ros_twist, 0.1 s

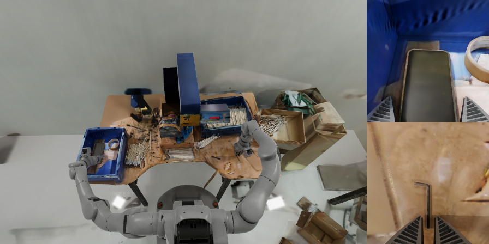R 531 -379 21, 0 0 -100, -29 96 0, 16. L 555 679 24, 64 2 -76, 3 -100 0, 97. Camera -131 34 1445, 56 -1 -83, -2 -100 0

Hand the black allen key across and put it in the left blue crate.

right_twist: {linear: {x: -0.001, y: 0.001, z: -0.006}, angular: {x: 0.00, y: 0.00, z: 0.00}}
right_gripper: {position: 0.015}
left_twist: {linear: {x: 0.000, y: 0.000, z: 0.000}, angular: {x: 0.00, y: 0.00, z: 0.00}}
left_gripper: {position: 0.099}
